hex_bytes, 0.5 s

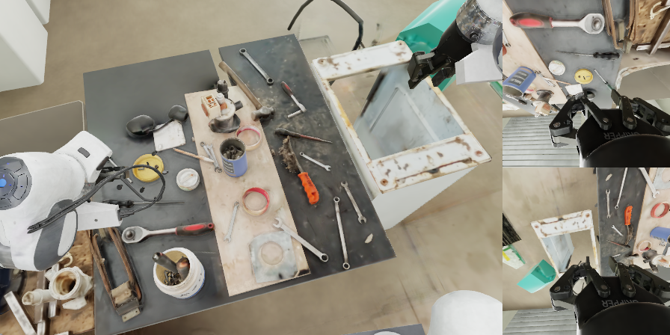R 376 508 473, -1 99 17, -99 1 -12, 49. L -343 666 327, -5 88 47, -99 0 -11, 60. Camera 843, 0 89 46, 100 0 0

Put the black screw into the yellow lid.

done
